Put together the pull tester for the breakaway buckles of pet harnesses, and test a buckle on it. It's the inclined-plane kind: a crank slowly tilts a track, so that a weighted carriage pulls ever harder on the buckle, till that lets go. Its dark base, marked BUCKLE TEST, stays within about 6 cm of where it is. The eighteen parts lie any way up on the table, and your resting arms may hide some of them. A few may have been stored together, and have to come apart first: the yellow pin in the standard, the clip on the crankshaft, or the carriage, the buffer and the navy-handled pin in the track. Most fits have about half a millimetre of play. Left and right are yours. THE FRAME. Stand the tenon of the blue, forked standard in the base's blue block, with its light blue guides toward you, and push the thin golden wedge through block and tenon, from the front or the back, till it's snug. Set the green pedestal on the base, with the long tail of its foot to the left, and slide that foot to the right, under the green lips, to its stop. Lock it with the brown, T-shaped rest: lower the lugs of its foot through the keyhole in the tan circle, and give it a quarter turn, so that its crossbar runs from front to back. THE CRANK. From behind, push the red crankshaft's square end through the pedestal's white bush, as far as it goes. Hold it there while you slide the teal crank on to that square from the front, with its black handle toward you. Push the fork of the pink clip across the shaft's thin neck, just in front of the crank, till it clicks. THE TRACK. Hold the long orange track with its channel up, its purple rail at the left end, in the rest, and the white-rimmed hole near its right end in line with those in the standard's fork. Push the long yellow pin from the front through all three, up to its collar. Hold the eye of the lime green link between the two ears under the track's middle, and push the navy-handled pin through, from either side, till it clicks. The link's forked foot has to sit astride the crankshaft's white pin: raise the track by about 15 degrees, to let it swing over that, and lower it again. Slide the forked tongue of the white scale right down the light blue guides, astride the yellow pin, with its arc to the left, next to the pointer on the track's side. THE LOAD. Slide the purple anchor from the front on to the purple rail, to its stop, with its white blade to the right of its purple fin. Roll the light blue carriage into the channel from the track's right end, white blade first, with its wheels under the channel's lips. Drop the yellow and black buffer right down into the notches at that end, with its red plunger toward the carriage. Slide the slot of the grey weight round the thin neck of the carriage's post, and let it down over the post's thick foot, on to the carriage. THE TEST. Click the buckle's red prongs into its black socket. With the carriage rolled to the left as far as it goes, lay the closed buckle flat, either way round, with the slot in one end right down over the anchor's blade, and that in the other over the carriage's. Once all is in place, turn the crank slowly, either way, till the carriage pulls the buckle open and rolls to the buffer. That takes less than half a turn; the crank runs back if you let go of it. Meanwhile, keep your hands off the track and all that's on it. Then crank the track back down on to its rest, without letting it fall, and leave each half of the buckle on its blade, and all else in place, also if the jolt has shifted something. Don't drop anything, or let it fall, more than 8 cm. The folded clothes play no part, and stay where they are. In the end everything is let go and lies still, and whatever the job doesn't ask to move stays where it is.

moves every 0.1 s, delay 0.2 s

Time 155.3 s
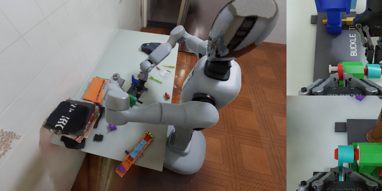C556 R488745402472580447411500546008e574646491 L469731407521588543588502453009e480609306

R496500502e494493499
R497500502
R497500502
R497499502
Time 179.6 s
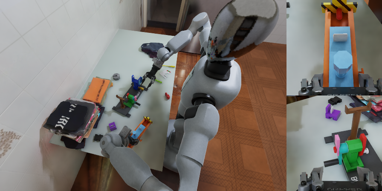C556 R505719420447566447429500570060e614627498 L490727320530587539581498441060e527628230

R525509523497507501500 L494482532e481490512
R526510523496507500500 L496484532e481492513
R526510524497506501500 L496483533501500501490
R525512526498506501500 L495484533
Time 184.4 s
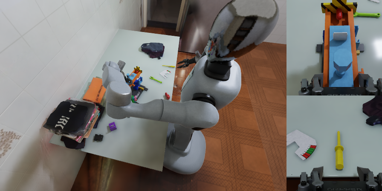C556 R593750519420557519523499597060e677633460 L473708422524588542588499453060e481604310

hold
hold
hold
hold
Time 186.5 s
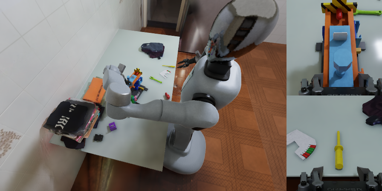C556 R593750519420557520523499597061e678634459 L473713422524587543588500452060e481606310

L499507499
L499504499
L499503500
L499503500
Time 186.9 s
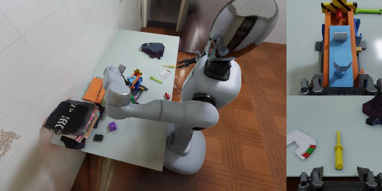C556 R593750519420557520523499597061e678634459 L473715422524587543588500452060e481607311

L499503500
L499502499
L499502499
hold
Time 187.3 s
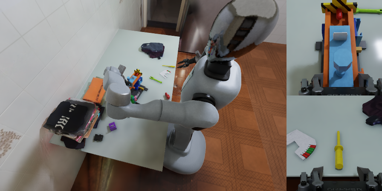C556 R593750519420557520523499597061e678634459 L473716422524587543588500452060e481607311

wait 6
R489500502500501500479
R478501505499501499479
R472504504499500500485
R476507504
R485510501
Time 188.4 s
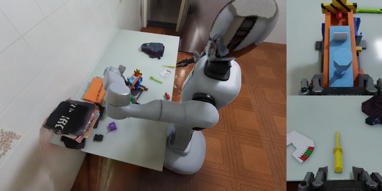C556 R589751520421558520525499597042e677635461 L473716422524587543588500452060e480608311

R490509502
R491507502
R491506502
R492506502
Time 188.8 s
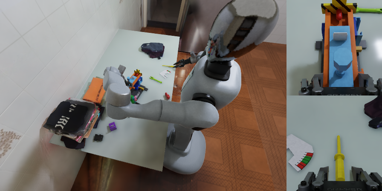C556 R583754521421557520524500597041e674638465 L473716422524587543588500452060e480608311

R494505502
R494505502
R494504502
R495504501
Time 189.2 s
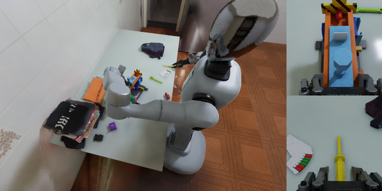C556 R580756522420557520524500597041e672639466 L473716422524587543588500452060e480608311

R497503501500500500460
R499502500500500500460
R500500500500500500471
R500500500500500500484
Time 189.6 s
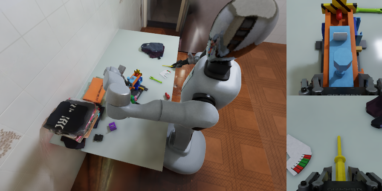C556 R578757522420557520524500597023e671640468 L473716422524587543588500452060e480608311

R500500500500500500484
R500500500500500500484
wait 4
R500486500
R500471500
R495469490495500504490
R492475481490500506490
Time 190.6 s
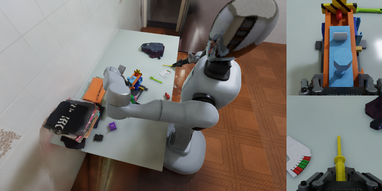C556 R578754523421558520524499597016e672639467 L473716422524587543588500452060e480608311

R489484474490500506490
R485486470492500506490
R484489466492500505490
R484489466493500504490
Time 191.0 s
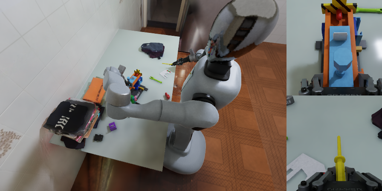C556 R575745515417554514524512596016e675635463 L473716422524587543588500452060e480608311

R483489467493500504490
R482489467493501504490
R482490467494501504490
R483490465494500504490
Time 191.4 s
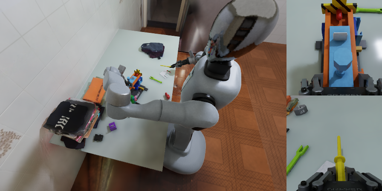C556 R569741503414550510524523594016e678634460 L473716422524587543588500452060e480608311

R483491465493500503490e501495498
R483491466493501503490e500495500
R482491465494501503490
R482490465494501503490
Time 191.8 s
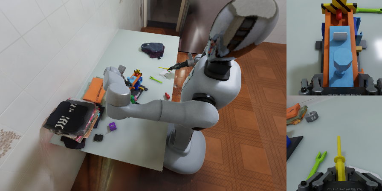C556 R563737490412547507525533591016e679633458 L473716422524587543588500452060e480608311

R482490465494501503490
R482491465493501503490
R481490465493501503490
R481489467494501503490
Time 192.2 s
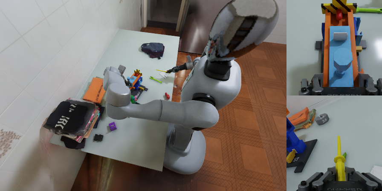C556 R556734477411545505525541588016e679632457 L473716422524587543588500452060e480608311

R481489467493501504490
R481489466493501504490
R481489467493502503490e496506506
R480489466493502504490e495508507
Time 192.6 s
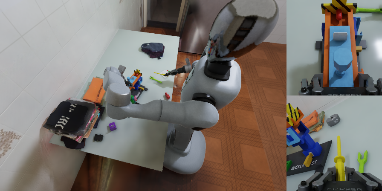C556 R550731464409542503525549583016e679634457 L473716422524587543588500452060e480608311

R479489465493501504490
R480490466492502503490
R479488467492502504490
R479488467491502504490
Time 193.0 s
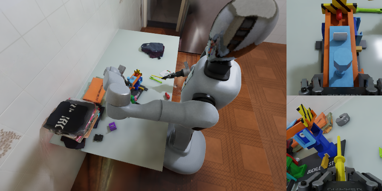C556 R543729452408539503527558577016e678638459 L473716422524587543588500452060e480608311

R478488468491503504490
R478488468491503505490
R477488468490504506490
R478489471489504505490e506538468
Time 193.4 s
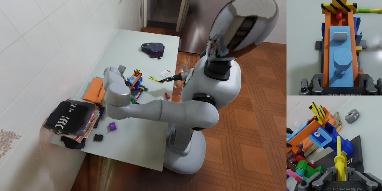C556 R536725439406535502527568568016e677646457 L473716422524587543588500452060e480608311

R485491481493502504490e508527468
R486491488492503504490
R484492487490504504490
R484493486491503504490e503528462
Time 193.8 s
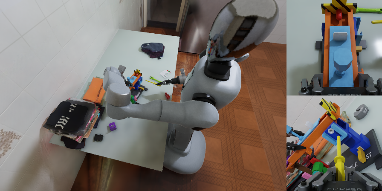C556 R529723430405531502527577557016e679659448 L473716422524587543588500452060e480608311

R489494490494502503490e505522460
R490495501497502502490
R489496504498501502490
R489497505e498515478
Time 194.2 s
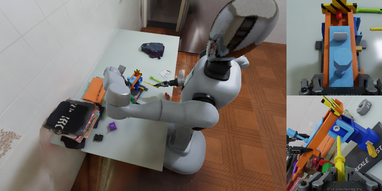C556 R524721425404528502526584547016e680667436 L473716422524587543588500452060e480608311

R491498503499500501490e500515471
R492497506499501501490
R492497505499501501490
R492498504e496512483
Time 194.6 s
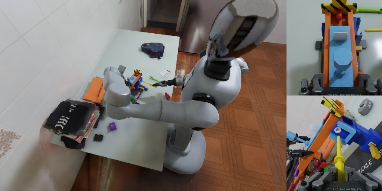C556 R521721426404527502525586545016e679672429 L473716422524587543588500452060e480608311

R494498503499501501490e497511478
R496498504
R498498501
R499498500
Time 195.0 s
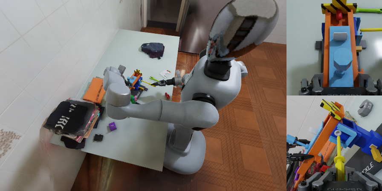C556 R519721427404527503525586544016e678675424 L473716422524587543588500452060e480608311

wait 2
R498498501 L500499500
R496497503501500502490 L500499501
R495498504e497508486
R496500504e497509482
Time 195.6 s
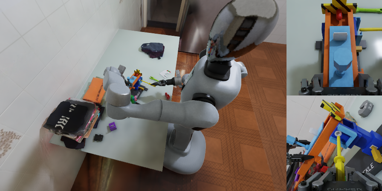C556 R518720427403526503524587544016e678676423 L473716422524587543588500452060e480608311

R496500504
R496499504
R496500503
R496501503e496507485
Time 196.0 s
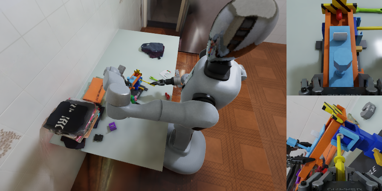C556 R517720428403525503523587544016e677679419 L473716422524587543588500452060e480608311

R496500504e495509482
R495499507
R500500500500500500490 L500500500
R500500500
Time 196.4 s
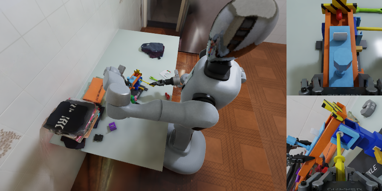C556 R516720427403525502523587544016e676681415 L472716422524587543588500453060e480608311

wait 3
R501499500
R502499499 L501499500500500499490
R504499501498497498490
R504498503497495495490e502497505
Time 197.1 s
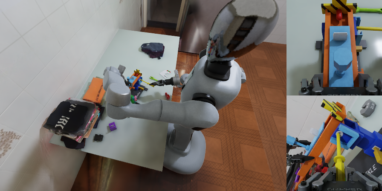C556 R516721427403525502524587544016e676681415 L472716422524587543588499452060e480608311

R503498504499497497490e500499501
R500496502
hold
hold
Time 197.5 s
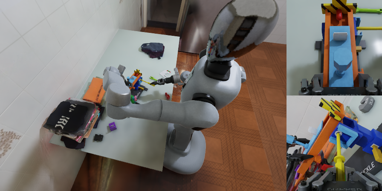C556 R517720428404529497525587543016e676680416 L473716422524587543588499452060e480608311

hold
R500501501
hold
R498501502
R497501502
